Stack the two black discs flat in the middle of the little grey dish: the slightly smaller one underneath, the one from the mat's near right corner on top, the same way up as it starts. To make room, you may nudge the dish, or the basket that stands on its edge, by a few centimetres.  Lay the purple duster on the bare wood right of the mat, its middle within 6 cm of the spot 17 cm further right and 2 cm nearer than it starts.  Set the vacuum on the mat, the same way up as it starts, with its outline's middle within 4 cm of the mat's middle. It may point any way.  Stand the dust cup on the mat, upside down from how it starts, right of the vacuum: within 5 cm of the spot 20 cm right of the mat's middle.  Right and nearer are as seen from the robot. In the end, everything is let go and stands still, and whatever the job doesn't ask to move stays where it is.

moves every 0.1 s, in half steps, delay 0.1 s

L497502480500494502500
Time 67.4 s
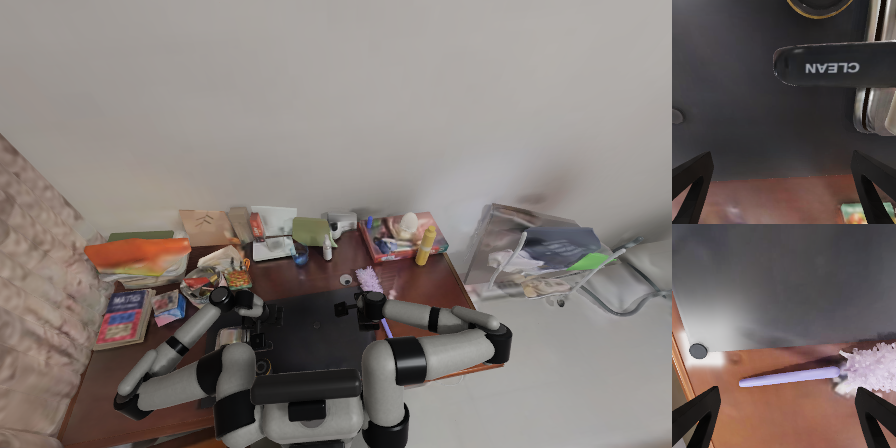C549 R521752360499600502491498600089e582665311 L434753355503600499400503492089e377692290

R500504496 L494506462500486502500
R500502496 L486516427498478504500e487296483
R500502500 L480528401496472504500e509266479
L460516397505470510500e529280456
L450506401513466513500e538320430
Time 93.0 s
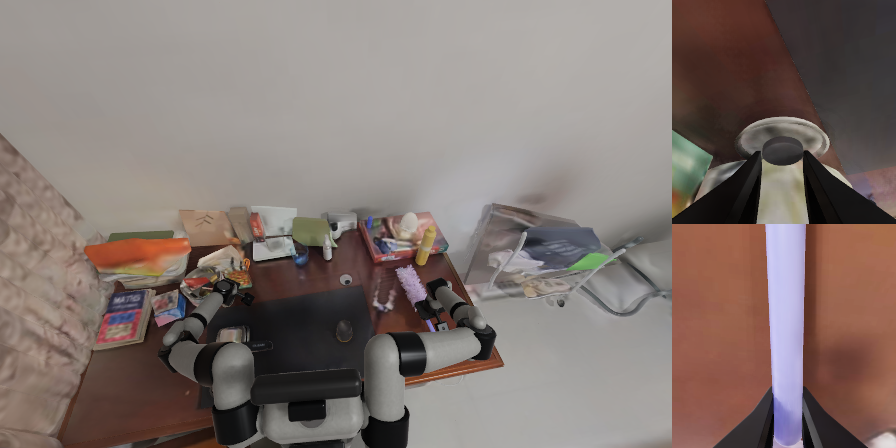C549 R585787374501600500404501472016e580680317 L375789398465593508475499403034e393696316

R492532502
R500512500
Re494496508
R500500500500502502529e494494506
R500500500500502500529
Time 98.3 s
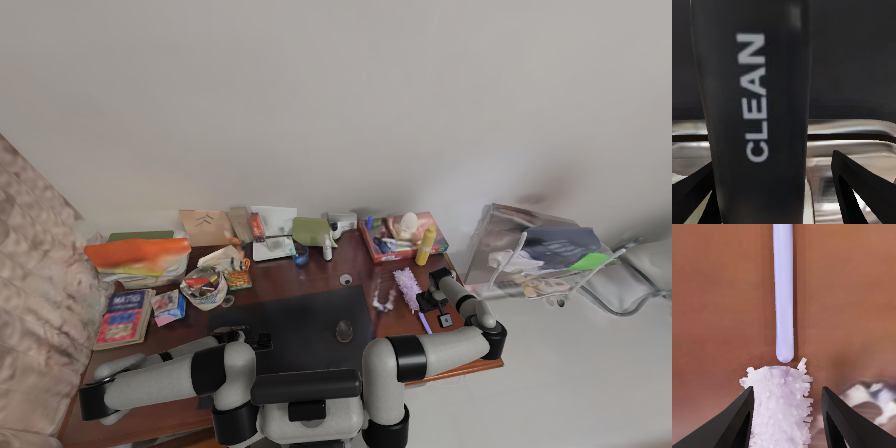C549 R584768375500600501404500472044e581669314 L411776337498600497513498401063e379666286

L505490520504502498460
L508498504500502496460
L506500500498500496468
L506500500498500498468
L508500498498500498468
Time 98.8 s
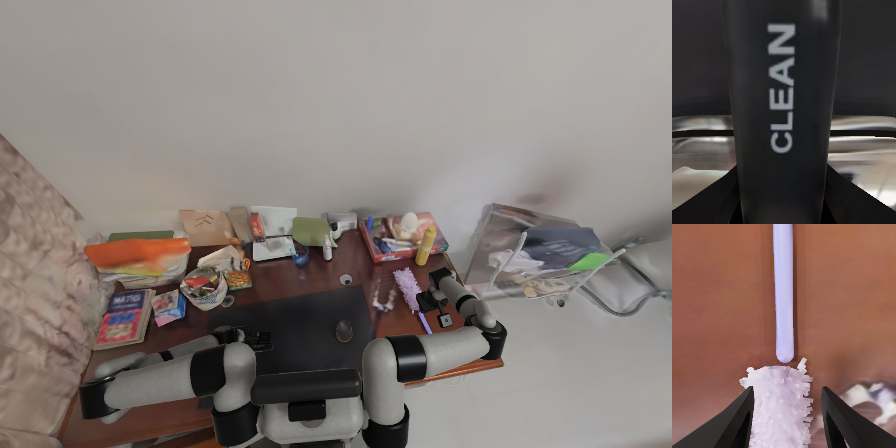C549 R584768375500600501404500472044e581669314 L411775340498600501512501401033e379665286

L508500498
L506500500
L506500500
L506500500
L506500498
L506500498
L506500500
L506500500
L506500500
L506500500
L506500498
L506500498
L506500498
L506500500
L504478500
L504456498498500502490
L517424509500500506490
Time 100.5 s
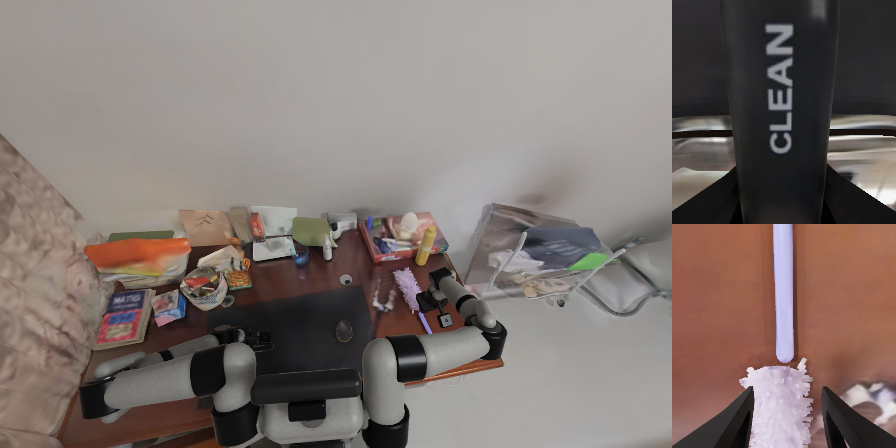C549 R584768375500600501404500472044e581669314 L412774339499600498512498401033e379665286

L519404525505500512490
L551426545508500508490
L579458555508502504490
L603482560506506500490e520546595
L612482565508506500490e534544606
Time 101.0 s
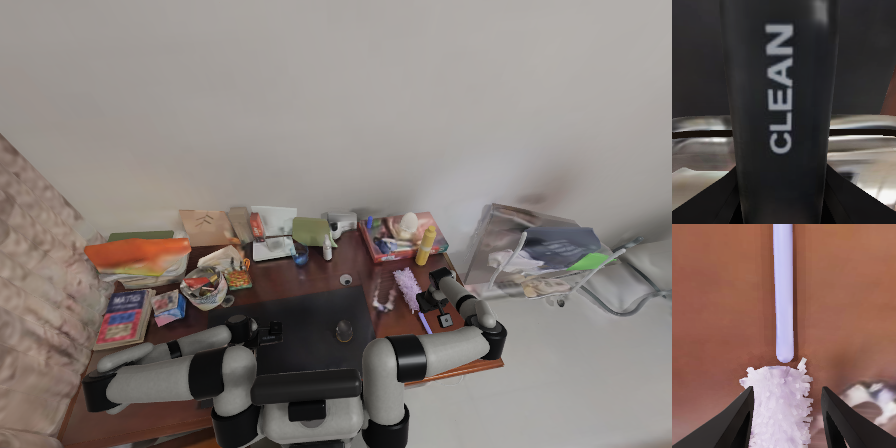C549 R584768375500600501404500472044e581669314 L425761342495600495515496401033e381665292

L608480569508504502490
L608482567510504501490
L593506552506502498490
L574532540
L537552522
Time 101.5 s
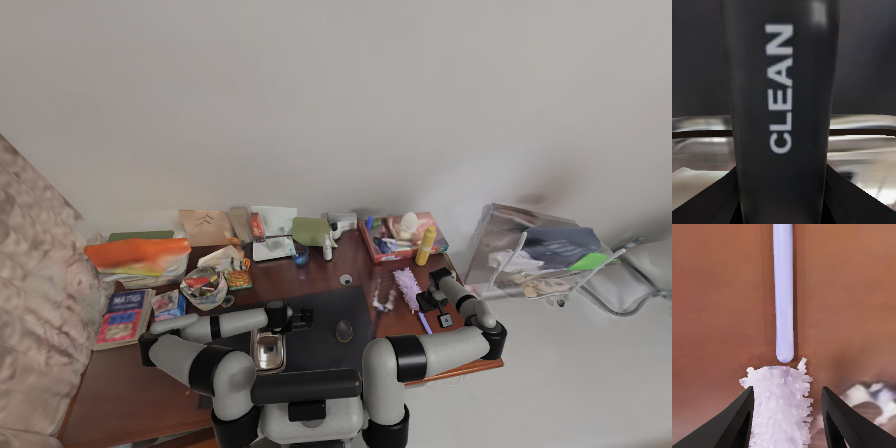C549 R584768375500600501404500472044e581669314 L451763355495600497512498401033e391679314

L513556513
L499540514506502500490
L497526516508502500490e506508504
L501514518508502500490e506502506
L503512516
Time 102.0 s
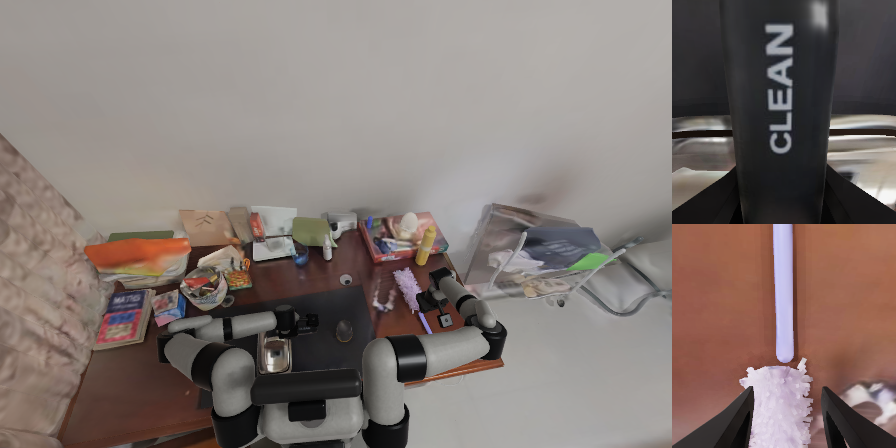C549 R584768375500600501404500472044e581669314 L451774355494600497513498401033e394687317

L503506512
L504500508
L503498510504502500528
L503498510504502500528
L504498508504502500526
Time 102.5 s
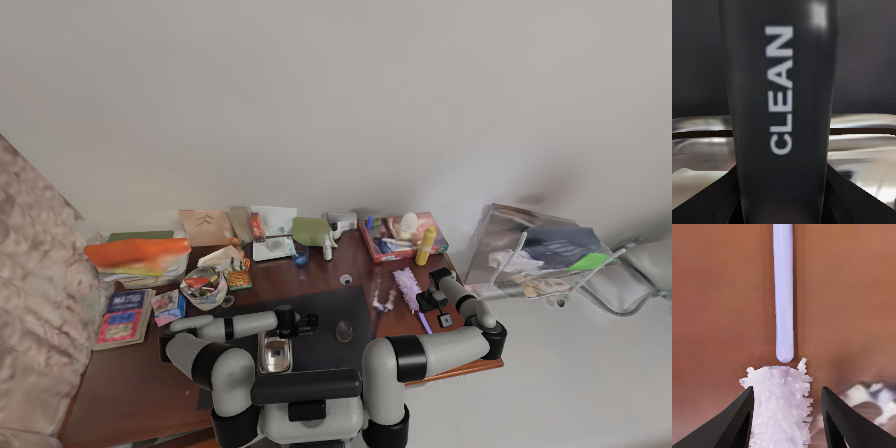C549 R584768375500600501404500472044e581669314 L451775355494600497513498401043e395687318

L500498508504500500507
L500498508
L498500508
L498500508
L498498508
L498498508
L498498508
L498498508
L498500508
L498498508
L498500506
L498500506
L498500506
L498500506
L498500506
L500500506
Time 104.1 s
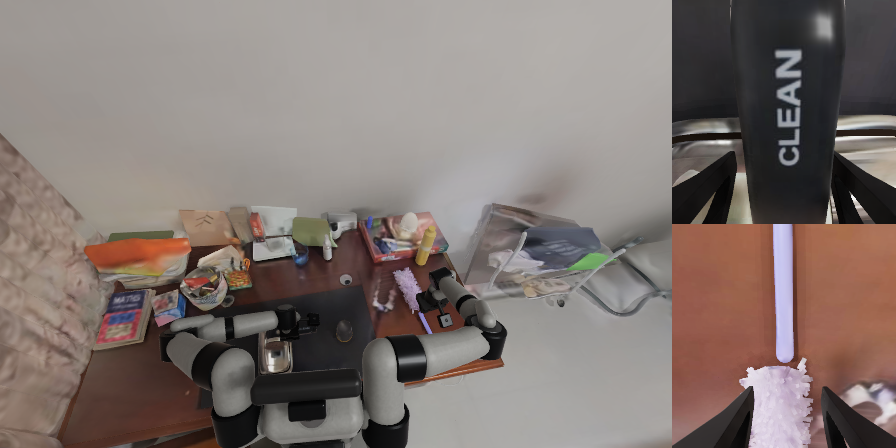C549 R584768375500600501404500472044e581669314 L452774356494600499513499401059e395687318

L500500504
hold
hold
L504476502
L510454503
L526416500500504500500
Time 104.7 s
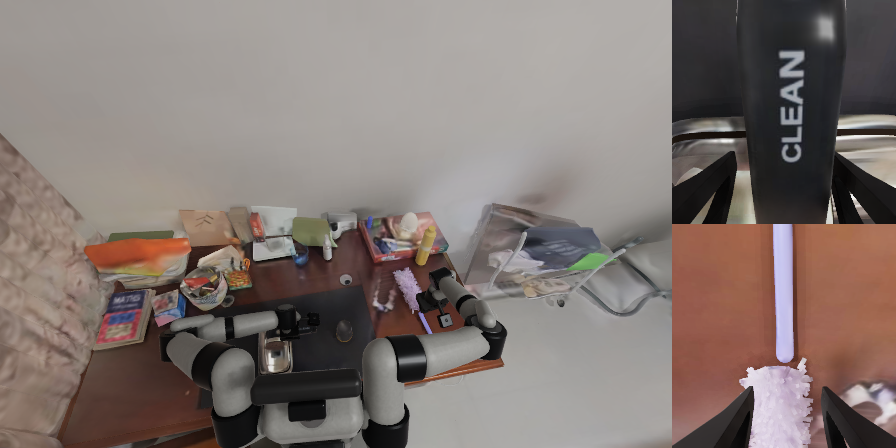C549 R584768375500600501404500472044e581669314 L452772356494600500513500401059e396686319

L536392496498508500500
L573414478498528500500
L602446464500546502500
L617486449498560504500
L617500457502562502500
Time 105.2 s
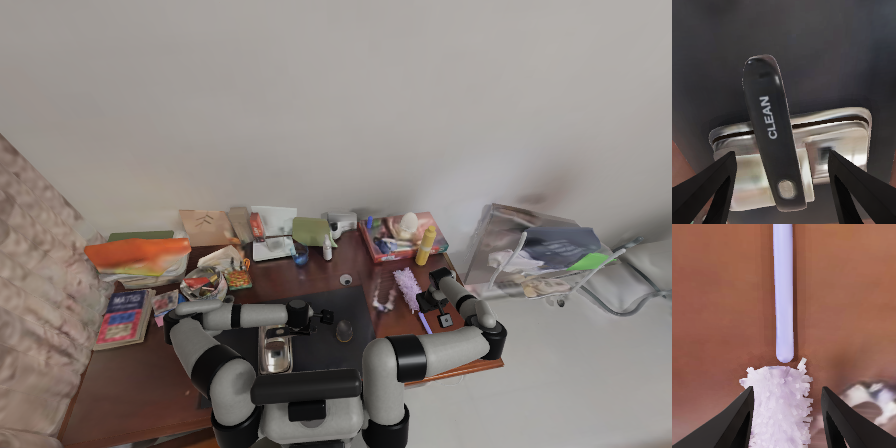C549 R584768375500600501404500472044e581669314 L471755351493600501485500401059e405674327

L608506466504562502500
L604510462502562504500e592470544
L602510464504562504495e598470538
L604508462504562504495
L603510456502560504495
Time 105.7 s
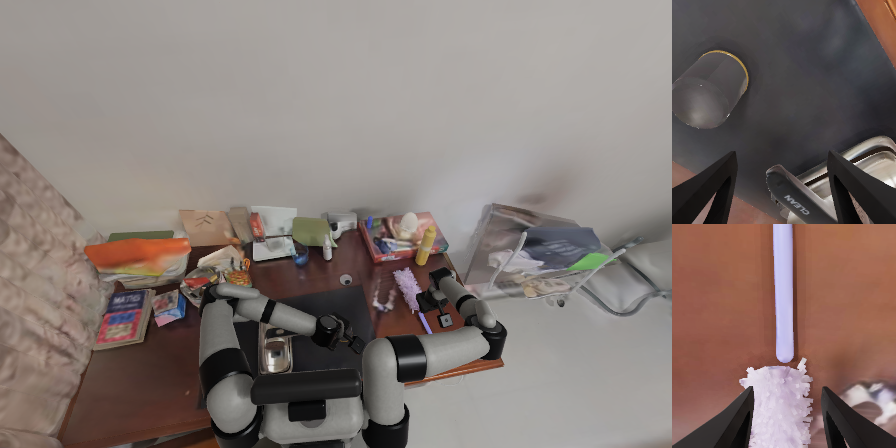C549 R584768375500600501404500472044e581669314 L496758342494600508437502422054e426669337

L603510460502562504500
L603514458502562504500
L603518458504562506500
L607538456504558504500
L609556456504556504500
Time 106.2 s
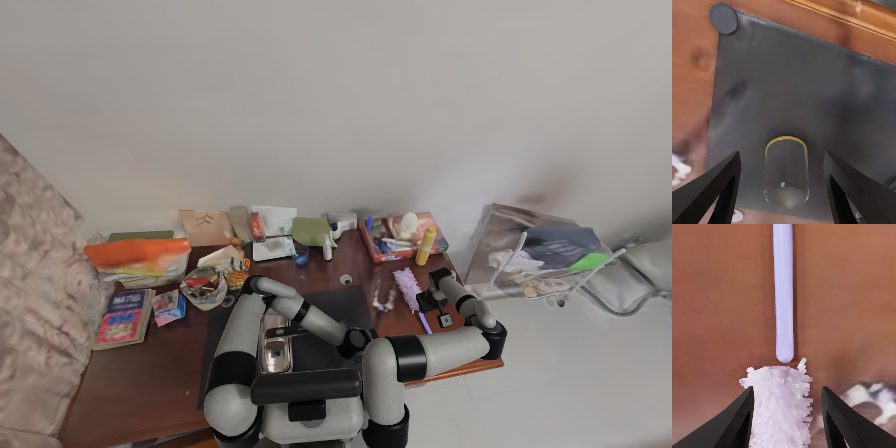C549 R584768375500600501404500472044e581669314 L523762334497599513407502464053e449670340

L586586461500540504500
L568600464500526502500e571586482
L542588472498512500500e541584484
L527566478
L513532487
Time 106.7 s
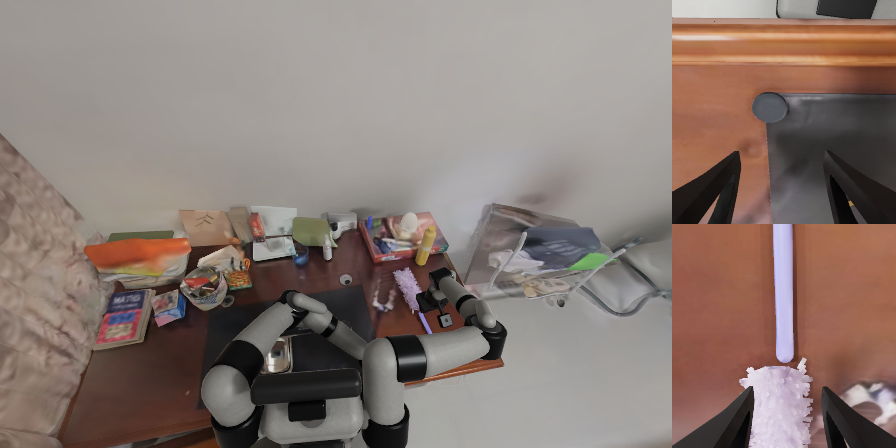C549 R584768375500600501404500472044e581669314 L537783328497599514402500482053e465683337

L508510494
hold
hold
hold
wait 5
L502520500
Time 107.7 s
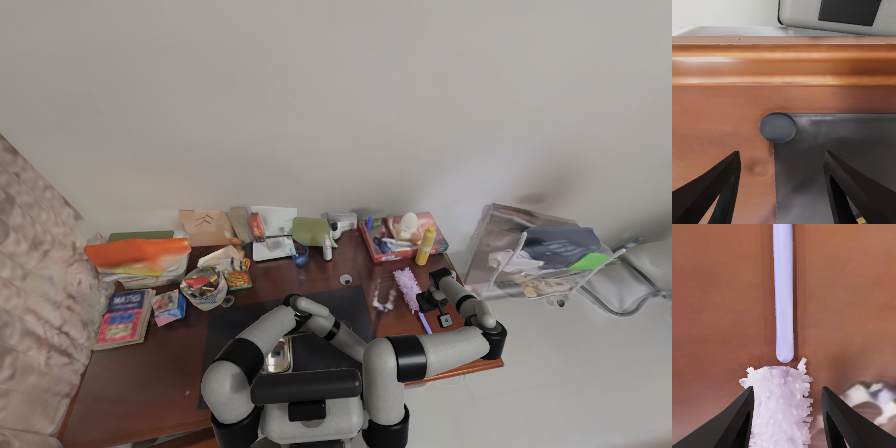C549 R584768375500600501404500472044e581669314 L538784327498599513401500483053e467687336

L506538500
L504540496
L506530494e492546492
L506518494e486542495
L496516494
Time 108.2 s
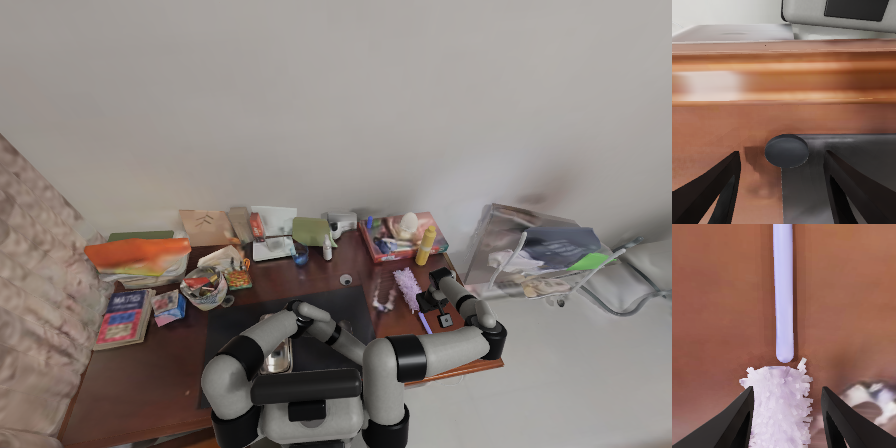C549 R584768375500600501404500472044e581669314 L539792327499599515401501485053e467692335

L494508500498496502495
L494506504500496502495
L496506504500498500494
L498506502500498500494
L498504502500498500495
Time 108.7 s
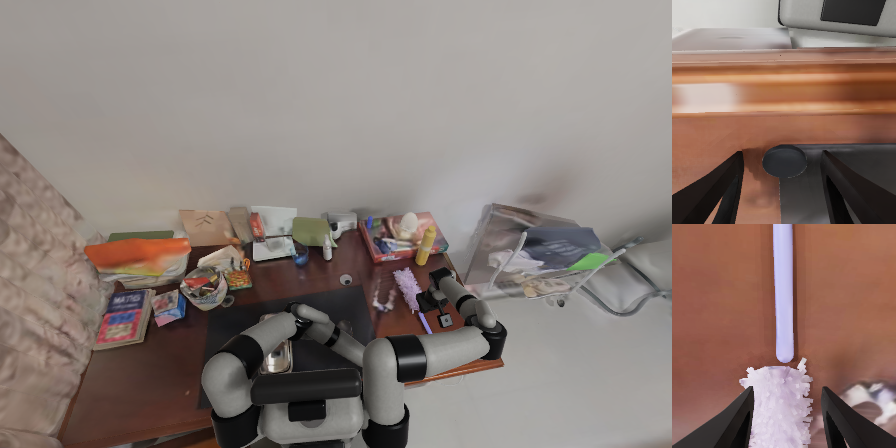C549 R584768375500600501404500472044e581669314 L539792327497599514401499484047e467694335

L500504504500498498494
L500506504500498498494
L502504504500498498494
L504502504500498496494
L504500504500498496495
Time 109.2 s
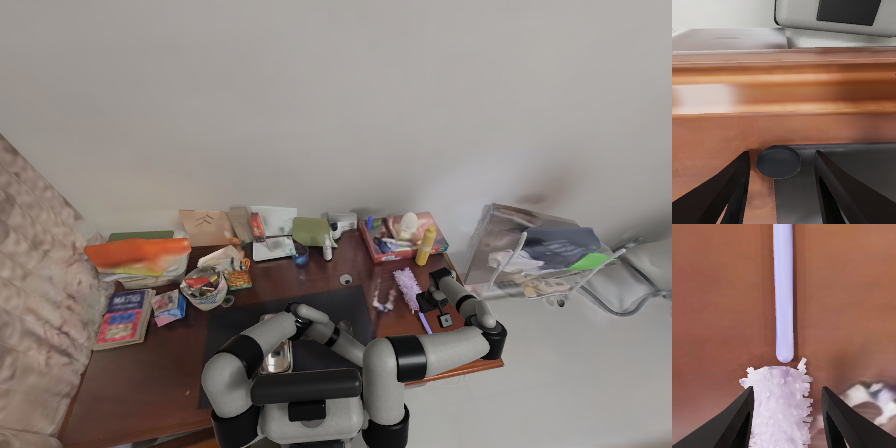C549 R584768375500600501404500472044e581669314 L538792326496599514401498484041e466694335

L504498502500498496494
L502500502500498496494
L502500502500498496495
L504500502500498496494
L506500502500498496494
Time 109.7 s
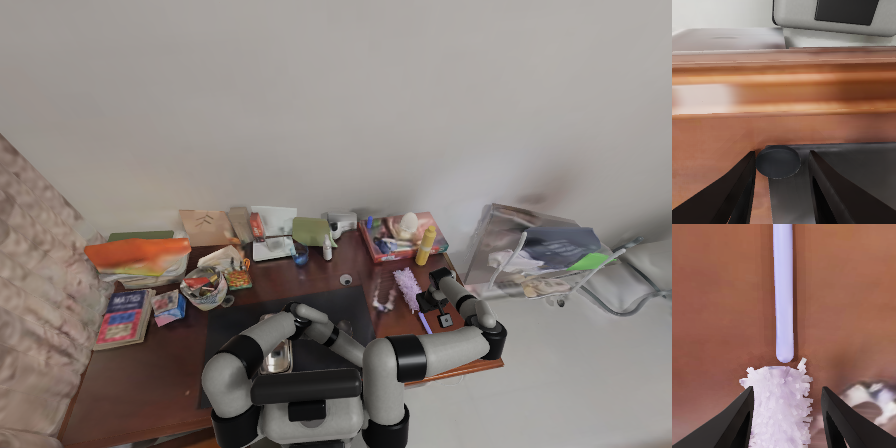C549 R584768375500600501404500472044e581669314 L537792326495599514401497484033e466694335

L506500502500498496495
L508496506500498494494e500510496
L508496502500498494495
L506498502500498496494e504510496
L498500498500498500495e506508496
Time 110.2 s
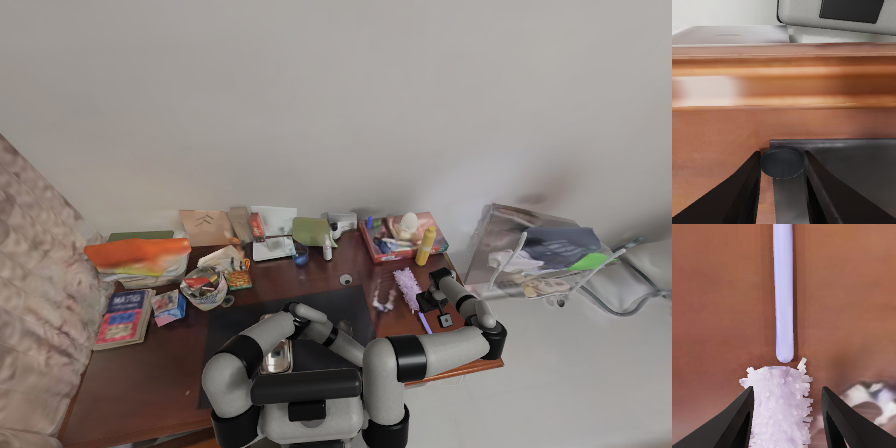C549 R584768375500600501404500472044e581669314 L538792327497599514401500484027e465694335

L498500500500498500495e506508496
L500500500498498500507e506508496
Le506508496
Le506508496
Le506508496
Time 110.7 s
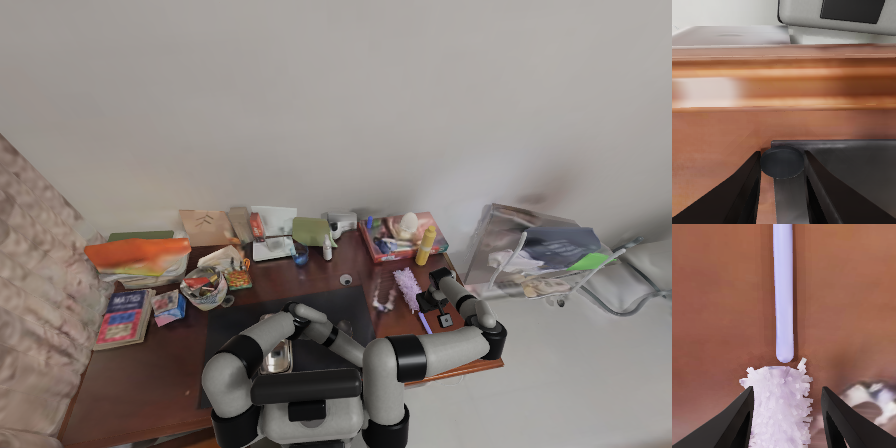C549 R584768375500600501404500472044e581669314 L538792327498599514401500484027e465694335

Le506508496
Le506506496
Le506506496
Le508506496
Le508506496
L494478500
L490456499
L482418505
L471396508
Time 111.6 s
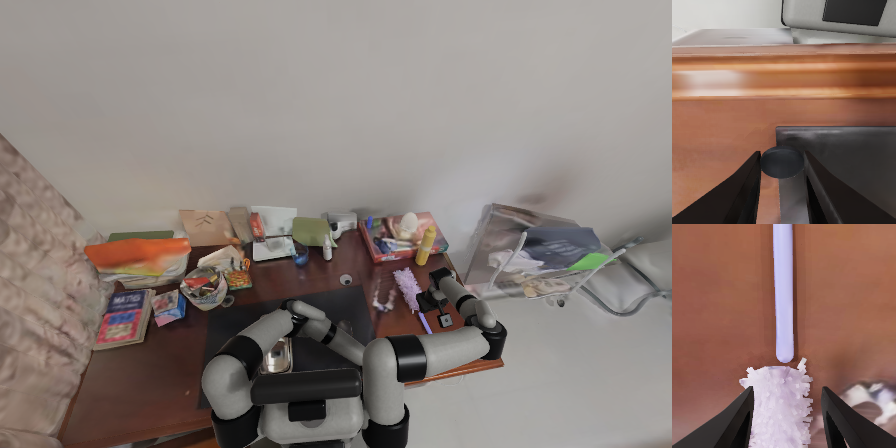C549 R584768375500600501404500472044e581669314 L538785326500599514401502485027e462690337

L453384517502494504500e445424523
L436384524504490506500e429426518
L405408544506482508500
L390428562508476506500
L374462571506470506500
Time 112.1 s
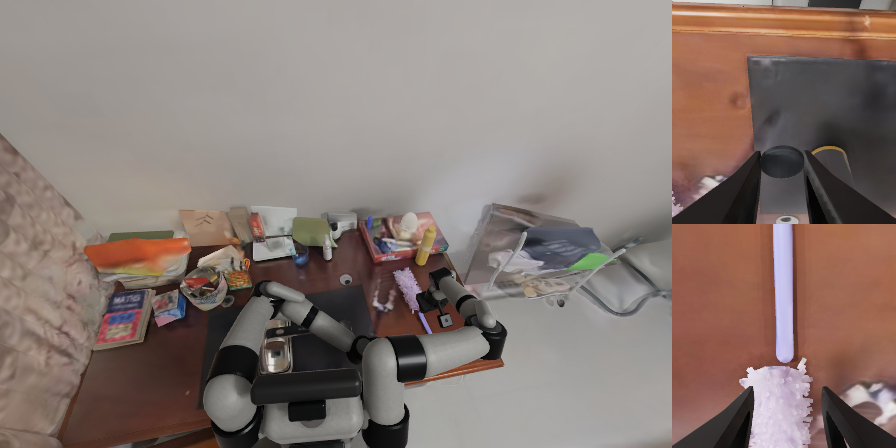C549 R584768375500600501404500472044e581669314 L526758330497599514402501478027e447674341

L366482570506466508500
L368494570506464506500
L370496566506464506500
L368500564506464506500
L366500562504464506500e411480455
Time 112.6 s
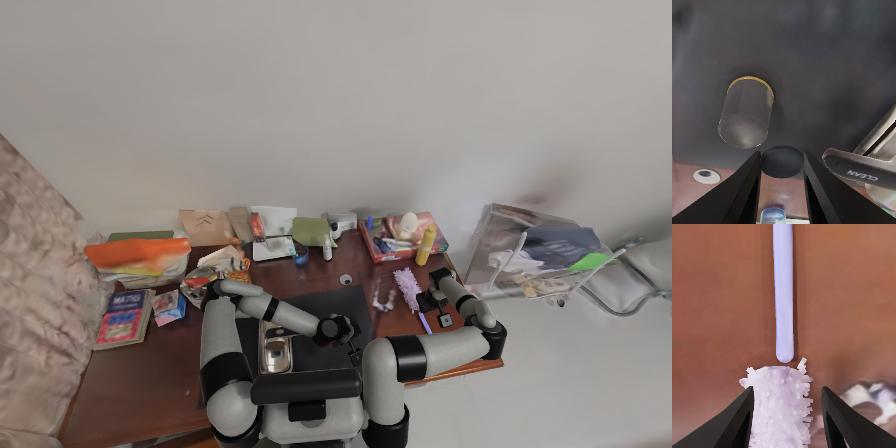C549 R584768375500600501404500472044e581669314 L496754347489598517412498453027e423664335

L368500560504464506500e415484451
L368500560504464506500
L374496563506466504500
L372498566506466504500
L370498564506464506500
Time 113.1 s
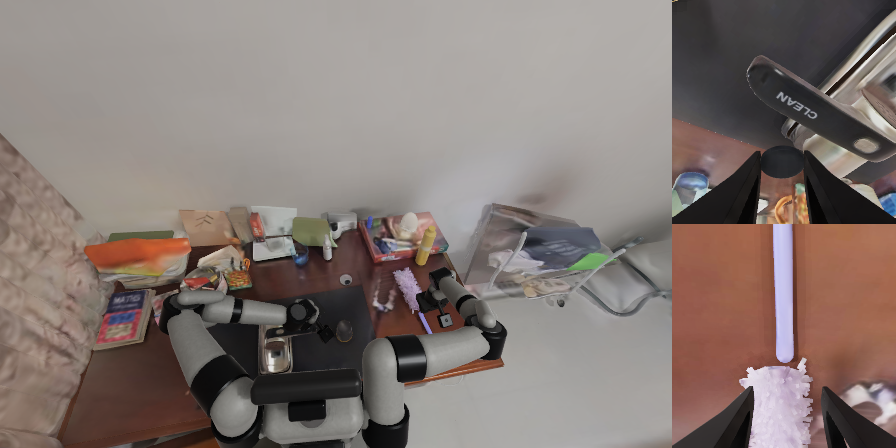C549 R584768375500600501404500472044e581669314 L464754362479596517429497429027e405659324

L372498558504464504500
L375500555502466502500
L373502554502464504500e466510468
L373506552502464504500e471516476
L373510550502468504500
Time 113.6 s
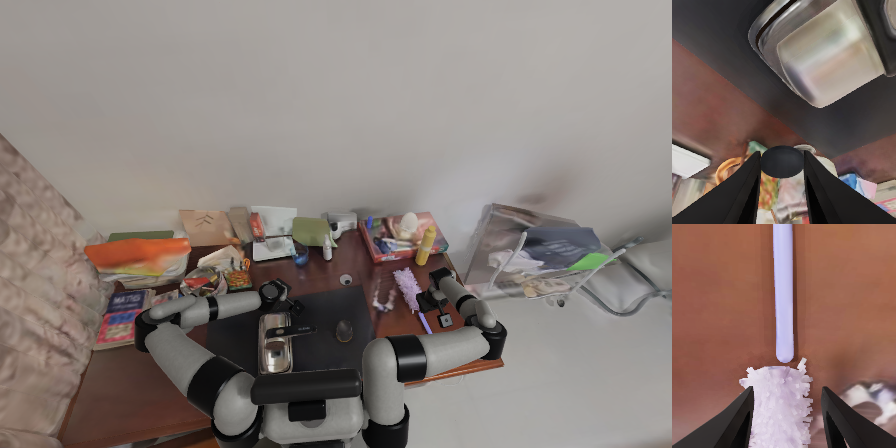C549 R584768375500600501404500472044e581669314 L431753380470595514455499411027e396659315

L371518550502472504500
L375524551504474502500
L381546539500480500500
L386562531498484500500
L394574524498490500500
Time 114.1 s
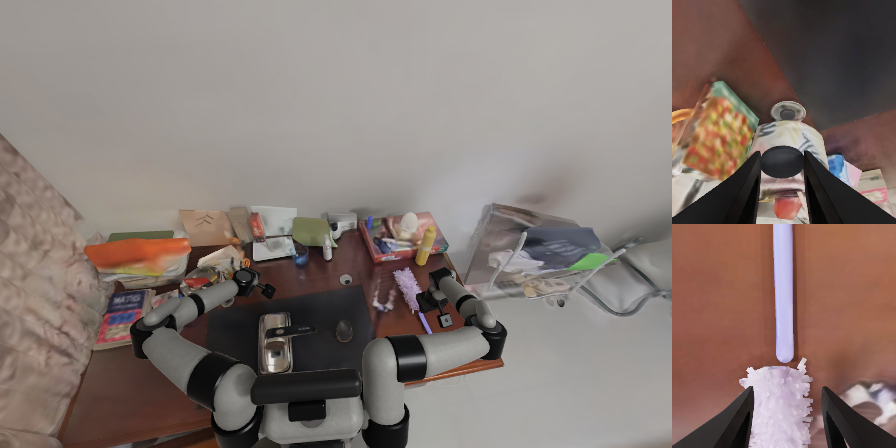C549 R584768375500600501404500472044e581669314 L401758392465593511472500404027e393664314

L408580523e497564514
L439566518e499556512
L455554507
L482532503
L500510506
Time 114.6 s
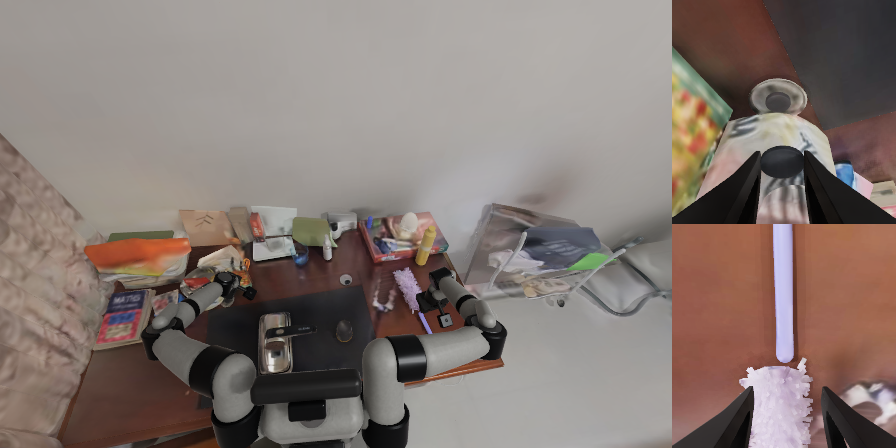C549 R584768375500600501404500472044e581669314 L381773396465593508476499403027e392675317

L508500506
L508496508
L508496506
L506496506
L506498506
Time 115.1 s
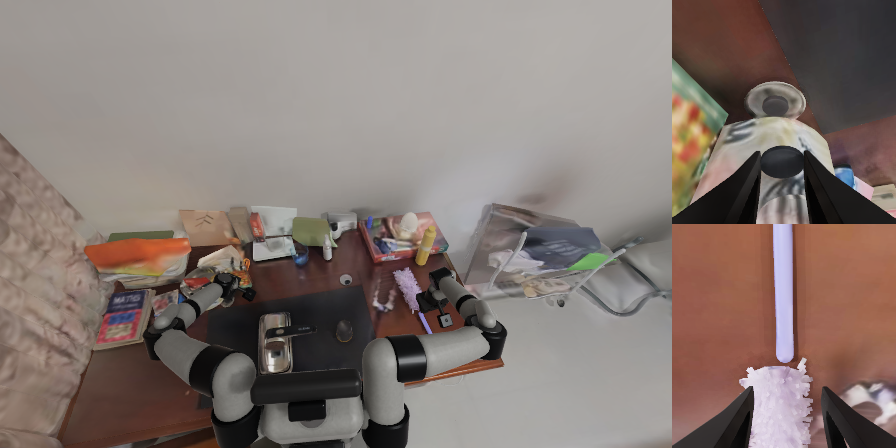C549 R584768375500600501404500472044e581669314 L381774396465593508475499403027e392676317

L504498506
L504496506
L506496506
L506496506
L504496506
L504496506
L504496506
L504498506
L504498504
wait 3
L496518502
L492536504
L486556501
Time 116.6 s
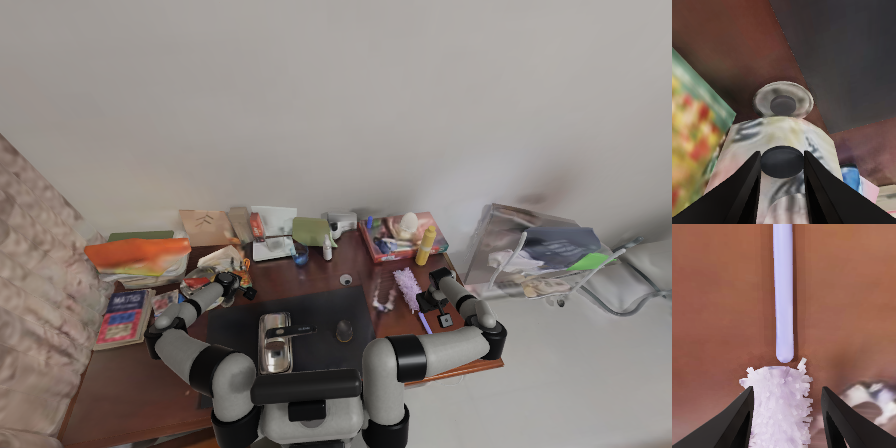C549 R584768375500600501404500472044e581669314 L381774398465593510475500403027e393677318

L484568495
L484554495
L488534499
L492524502
L494522500
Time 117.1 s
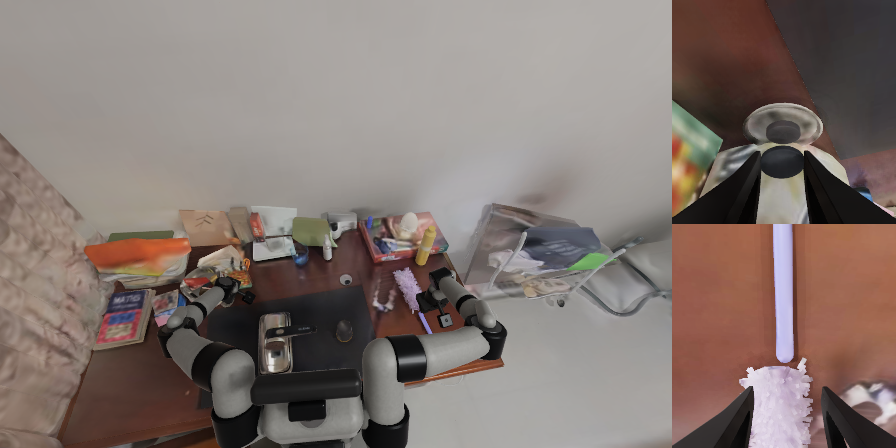C549 R584768375500600501404500472044e581669314 L377785399465593510475500403027e396684321

L500518494
L502512494
L500506496500498500514
L500504496500498500512
L500504496500498500508
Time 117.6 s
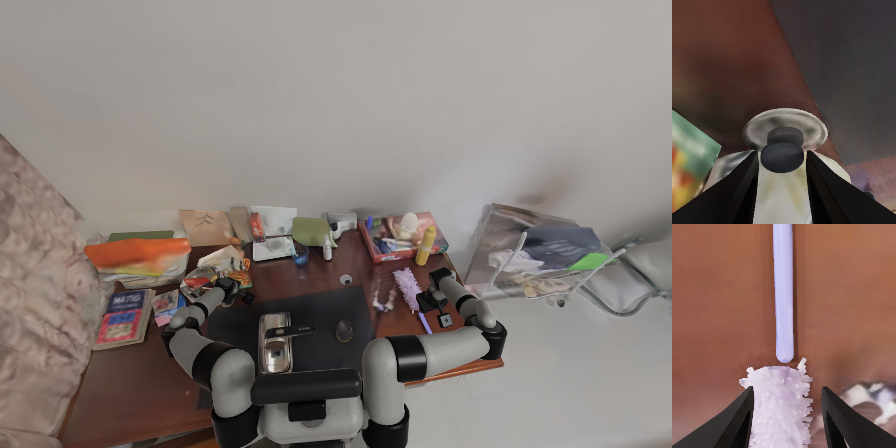C549 R584768375500600501404500472044e581669314 L377787399465593509475500403038e397686321

L498506496
L498504496
L498504496
L500506496
L498506496
L500504496
L500506496
L500504496
L500506496
L500506496
L500506496
L500506496
L500504496
L500504496
hold
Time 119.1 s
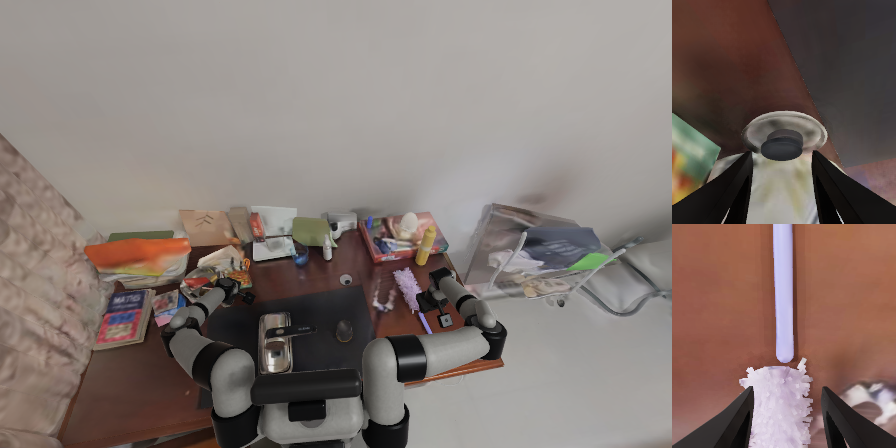C549 R584768375500600501404500472044e581669314 L377787398465593509475500403038e396685321

hold
L504484496
L510468495
L525440491
L527420488
L537414488
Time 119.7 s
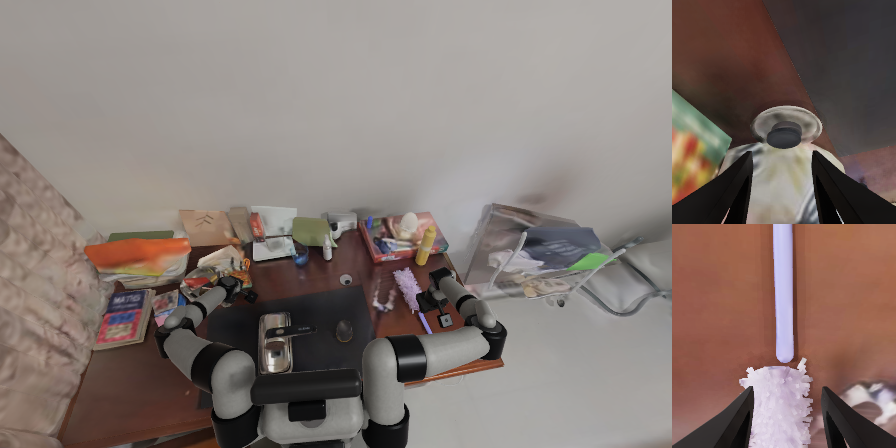C549 R584768375500600501404500472044e581669314 L383778397465593510474500404038e394680319

L541420486
L533442484
L525458485
L509480489
L499492490
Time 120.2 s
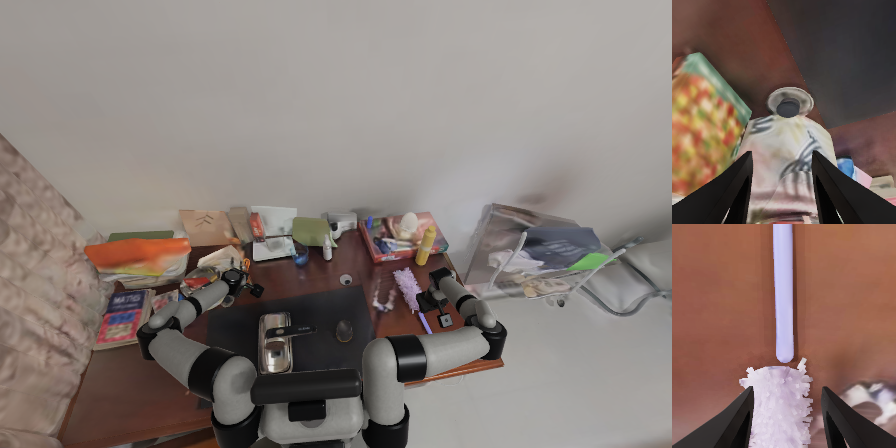C549 R584768375500600501404500472044e581669314 L391765396464593511474502404038e392671316

L496500492
L497500490
L498500492
L498500492
L498500492
L498502492
L498502492
L498500492
L498500492
L498500492
L498500492
L498500492
L498500494
L500502496
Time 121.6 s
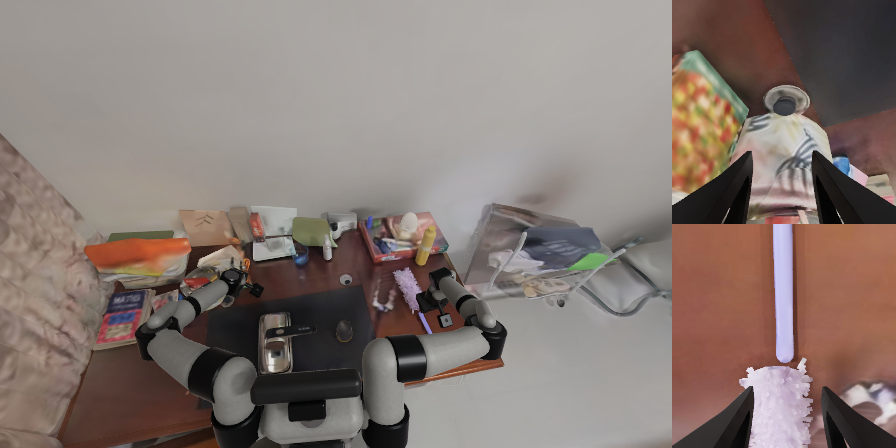C549 R584768375500600501404500472044e581669314 L390765395465593510475501403038e392670315

hold
hold
hold
hold
hold
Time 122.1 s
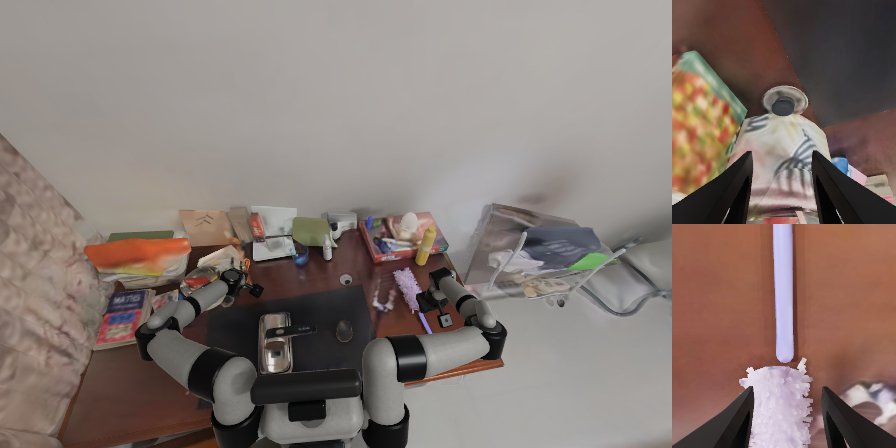C549 R584768375500600501404500472044e581669314 L390765395465593510475501403038e392670315

hold
hold
hold
hold
hold
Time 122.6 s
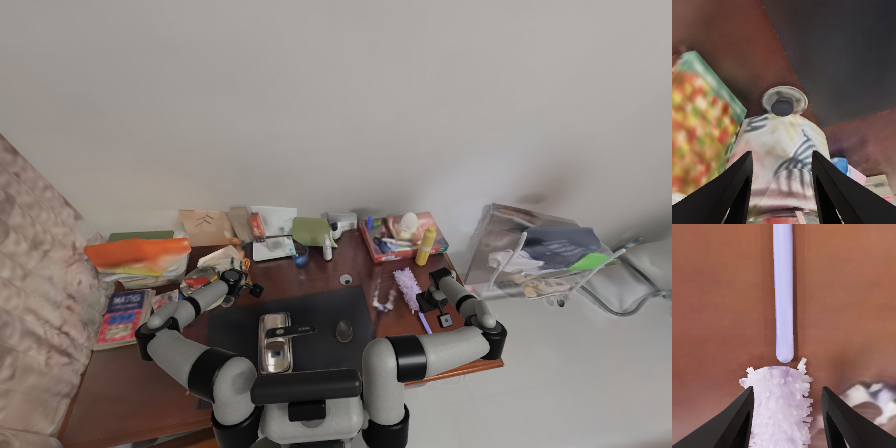C549 R584768375500600501404500472044e581669314 L390765395465593510475501403038e392670315

done
